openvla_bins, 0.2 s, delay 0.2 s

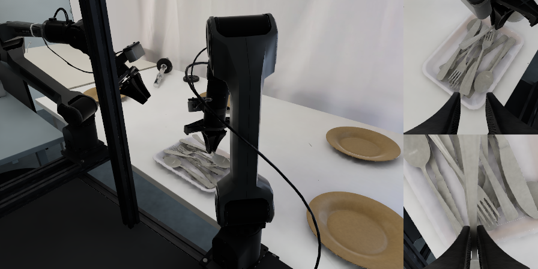R 25 35 769, -8 86 50, 89 -17 43, 6. L -164 -108 782, 67 68 29, -13 49 -86, 25. Camera 510, 0 -87 -49

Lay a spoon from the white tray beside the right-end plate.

146 128 128 126 154 141 2 128 128 128 128 128 128 63
